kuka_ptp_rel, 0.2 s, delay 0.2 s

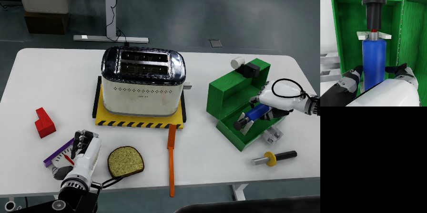R joints 50 -49 19 78 -126 -6 14, 471 -246 64, 16 15 -98, 83 52 21, 34, tips 23 127 185, 26 179 204, 3 129 154, -17 138 147, -37 148 142. L joints -7 57 -37 -125 -148 -38 0, 351 323 70, 59 62 -51, 72 -69 -2, 81, tips -39 81 194, -42 193 201, -4 124 152, 14 136 145, 32 148 139. Camera -3 196 690, 62 -16 -77, -11 -99 12

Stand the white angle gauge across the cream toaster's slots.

R: PTP_REL {A1 0.32, A2 -0.10, A3 0.27, A4 0.18, A5 0.06, A6 0.03, A7 0.06}
R: GRIP(0.0)
L: GRIP(85.4)
